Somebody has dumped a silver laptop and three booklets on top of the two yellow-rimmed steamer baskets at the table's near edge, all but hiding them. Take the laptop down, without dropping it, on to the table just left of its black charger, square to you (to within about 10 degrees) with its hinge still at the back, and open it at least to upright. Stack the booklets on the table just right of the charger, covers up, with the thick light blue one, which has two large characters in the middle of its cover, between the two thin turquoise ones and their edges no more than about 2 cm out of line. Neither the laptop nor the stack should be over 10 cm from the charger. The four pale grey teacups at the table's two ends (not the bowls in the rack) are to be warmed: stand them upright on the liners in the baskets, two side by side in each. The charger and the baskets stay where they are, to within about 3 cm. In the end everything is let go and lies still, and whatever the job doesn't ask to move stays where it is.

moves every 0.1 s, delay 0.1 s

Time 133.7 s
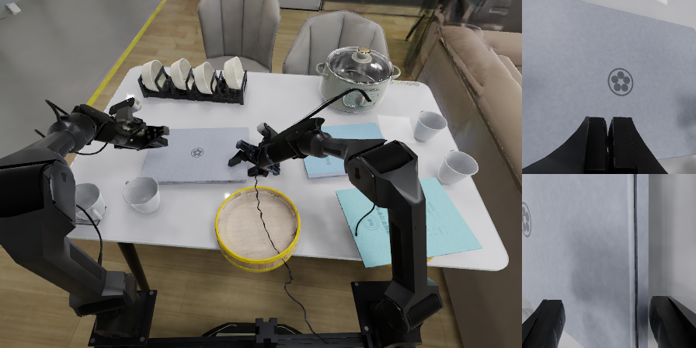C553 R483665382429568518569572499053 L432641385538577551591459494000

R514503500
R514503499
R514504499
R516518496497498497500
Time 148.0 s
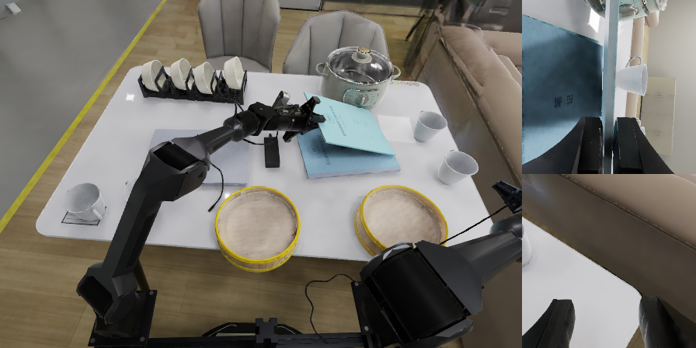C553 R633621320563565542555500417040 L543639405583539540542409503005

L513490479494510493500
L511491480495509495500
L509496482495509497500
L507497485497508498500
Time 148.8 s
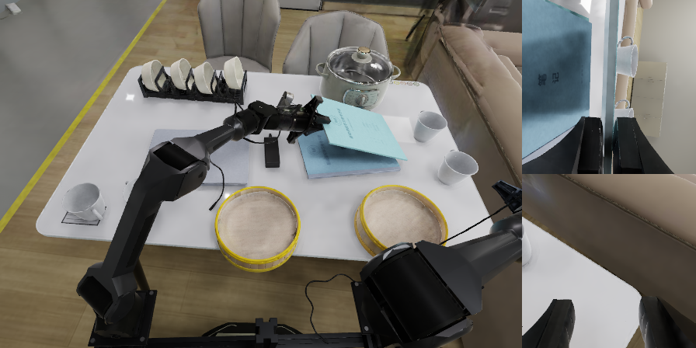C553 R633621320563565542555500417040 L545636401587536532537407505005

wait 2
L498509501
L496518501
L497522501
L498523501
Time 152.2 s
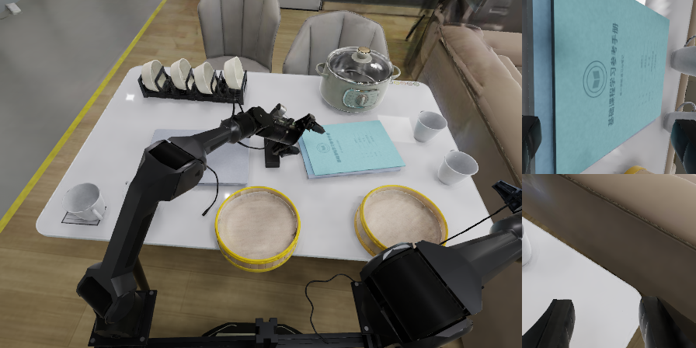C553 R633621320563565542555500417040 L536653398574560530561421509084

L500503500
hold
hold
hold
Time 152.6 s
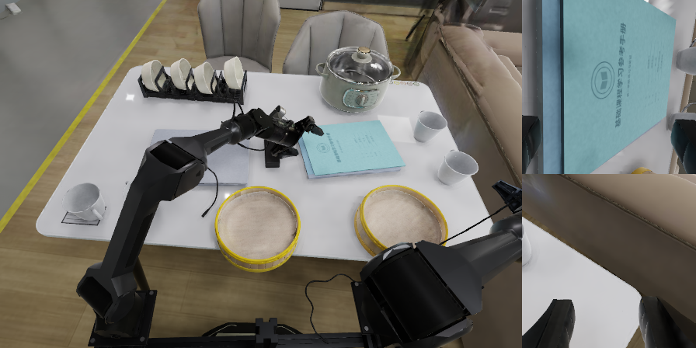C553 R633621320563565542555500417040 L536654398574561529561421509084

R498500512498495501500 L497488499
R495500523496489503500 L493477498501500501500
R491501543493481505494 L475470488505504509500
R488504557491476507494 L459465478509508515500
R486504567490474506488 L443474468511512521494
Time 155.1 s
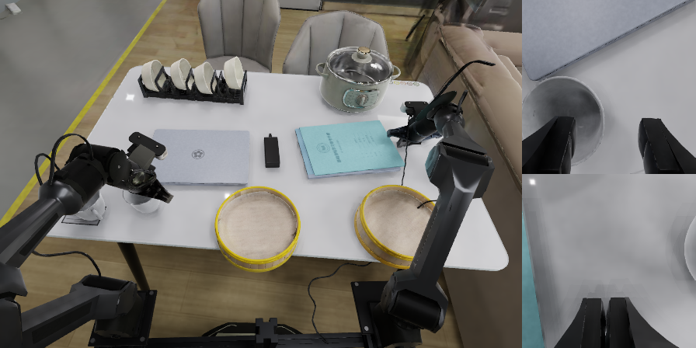C553 R618671416501591541600498502000 L434640348502590543586520454039

R495492495 L494515500494500504500
R494493492 L494515500494500504500
R494493492 L494515500494500504500
R494493492 L495514500494500503500
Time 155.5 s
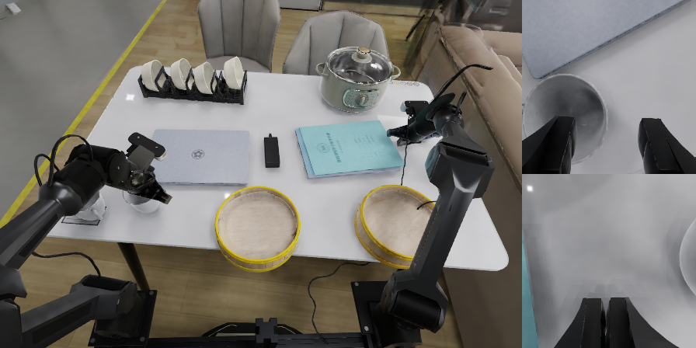C553 R618671417502591542600498501000 L433641348501591542586521453039

R494493492 L497510500496499502500
R494493492 L499505501
R495494494 L499502501
R496494496
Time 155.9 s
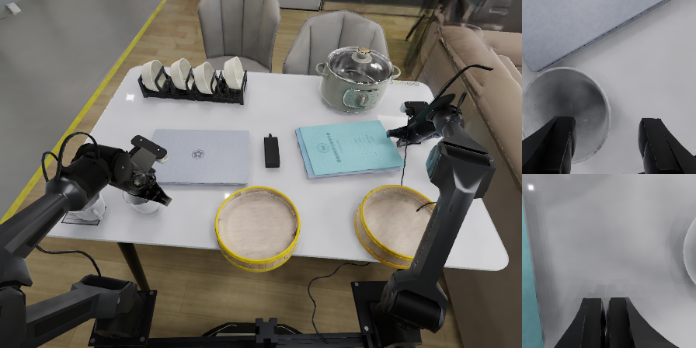C553 R617671415501591541600499502000 L432644348499592539586521453039

R498494499
R499494500
R499494501
R500494501
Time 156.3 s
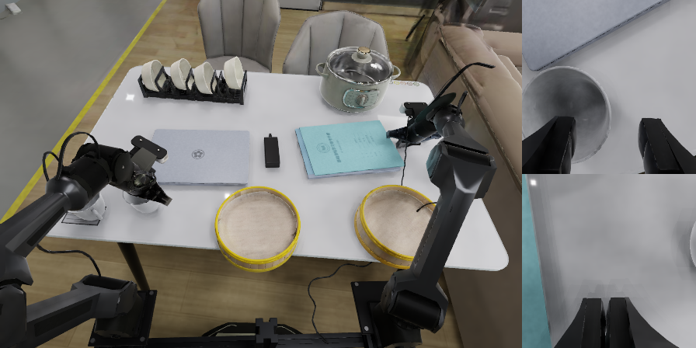C553 R616671414500592540600500502000 L432644348498592539586521453039

R500494502
R501494503
R501495503
R501495503
R501495503
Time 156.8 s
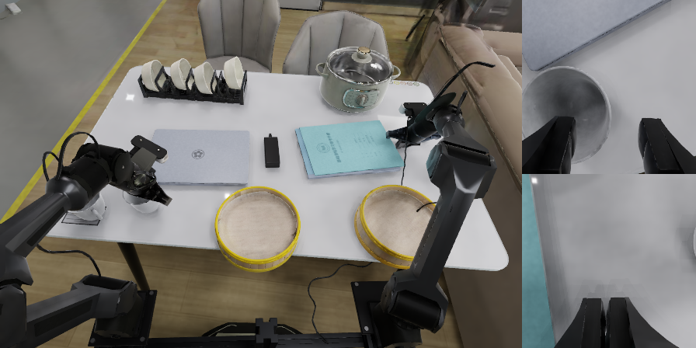C553 R616671414499592539600500503000 L432644348499592539586521453039

R501496503
R501497502
R501498502
R501498502
R501499502
R501499502
hold
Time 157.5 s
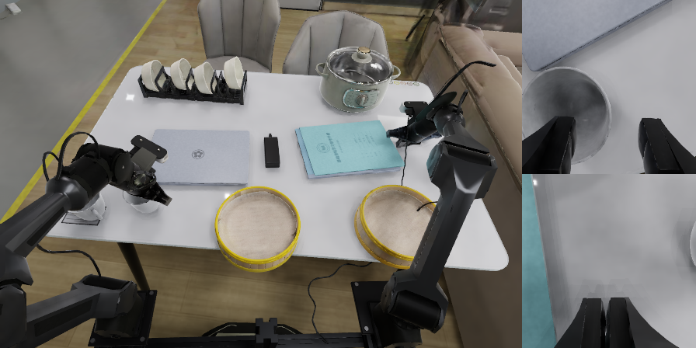C553 R616670414500592540600499503000 L432644348499592539586521453039

hold
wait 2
R496502498
R492503496
R489504493
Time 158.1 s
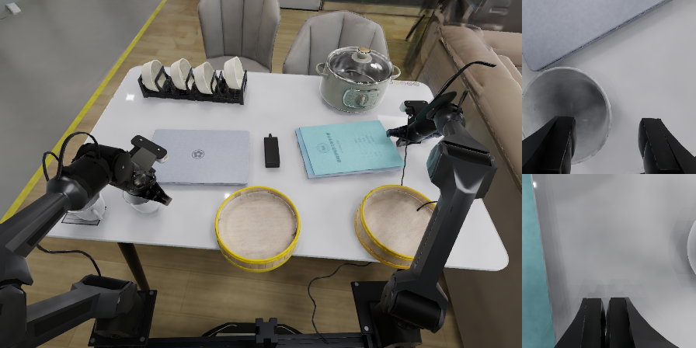C553 R616670414500591541600499503000 L432644348499592539586521453039

R487505492
R487504492
R487503492
R489503493
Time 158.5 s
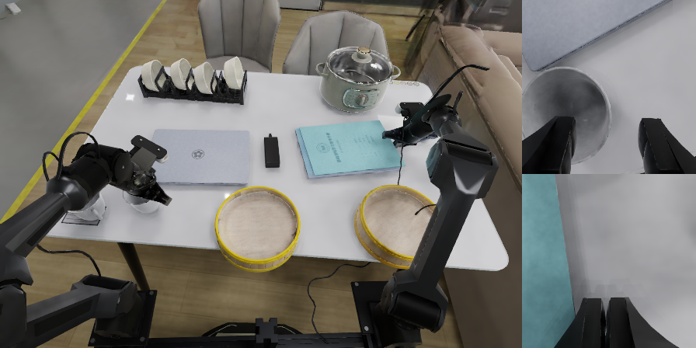C553 R613670413501591542600498502000 L432644348499592539586521453039

R489505492
R489505493
R490506494497499501500
R495499495497499501500
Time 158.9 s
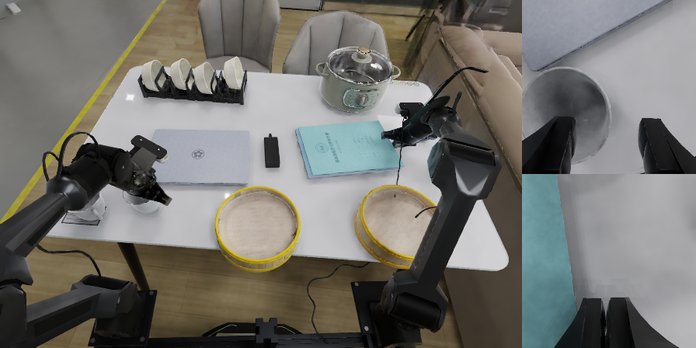C553 R611669412501590543600498502000 L432644348499592539586521453039

R499492495497499501500
R501474496498499501500
R501457497500499500500
R505442501506500497514
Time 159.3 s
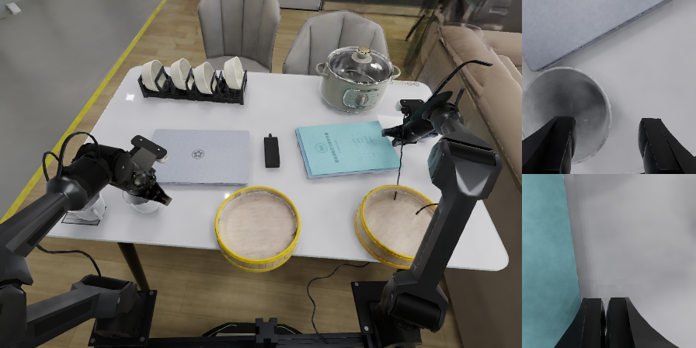C553 R610662412499590543600499503000 L432644348499592539586521453039

R509435503511500494506
R518449511512500491514
R526465519512500490511
R533483526511500490524
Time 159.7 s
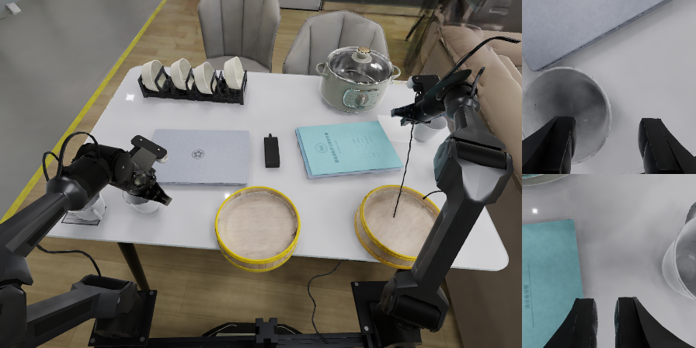C553 R613643417505583555600492503017 L432644348499592539586521453039

R536495530510499489517
R533503527508499490513
R529505523507500491505
R520503514505500493500
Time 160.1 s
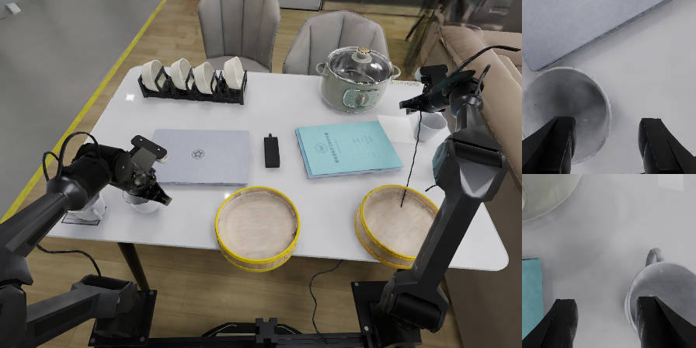C553 R621642425511577562599484503037 L432644348499592539586521453039

R514500508503500495500
R511498504502500496500
R510498503502501496500
R509499501501501497500
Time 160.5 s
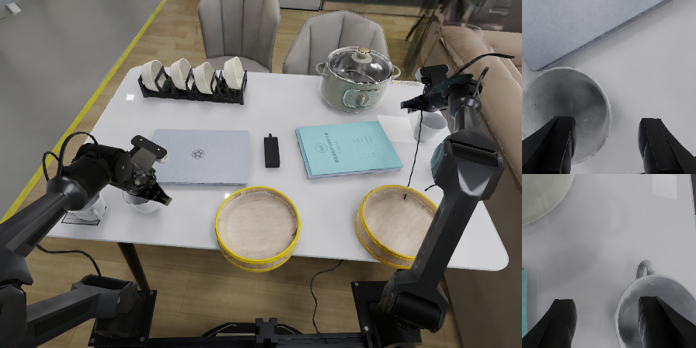C553 R623642427512576564598482503037 L432644348499592539586521453039

R509499501501501497500
R507500501
R505500501
R503499501
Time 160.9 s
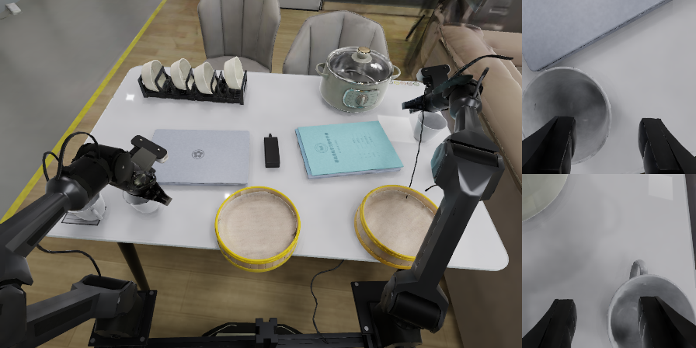C553 R625642427514575564598480503037 L432644348499592539586521453039

hold
hold
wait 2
R501507500 L499508500
R503514500 L498515501
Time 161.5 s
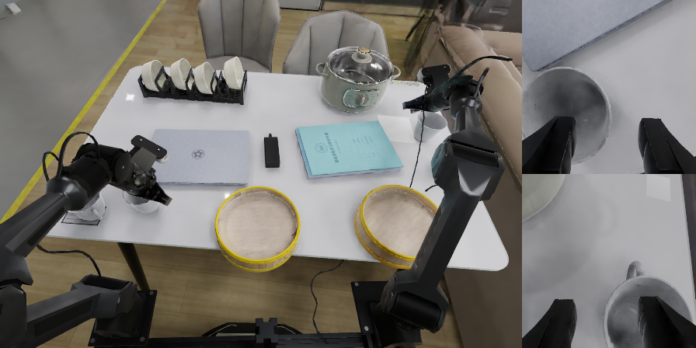C553 R625642427515575565598479502037 L432644348499592539586521453039

R504522499500500500495 L496522502499501500495
R504527499499500501495 L495526502499501500495
R503529499499500501493 L495526502499501500492
R503528499499500502495 L496526502499501500494
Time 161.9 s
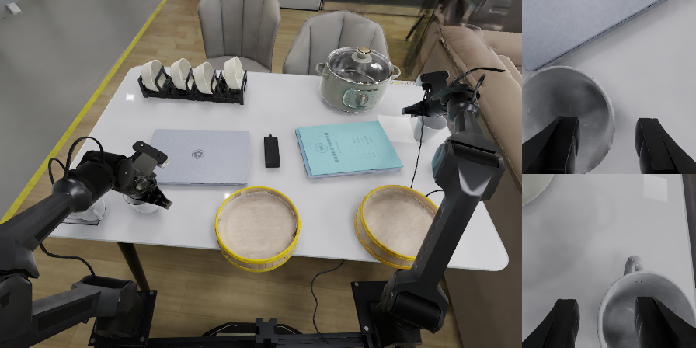C553 R627649427516575564597477502031 L430651349498592539585522453032

R502525499500500502495 L497524502499500499494
R502524499 L497523501
R500516499500500501490 L499516500500500499490
R499509499500500501490 L500509499500500499490
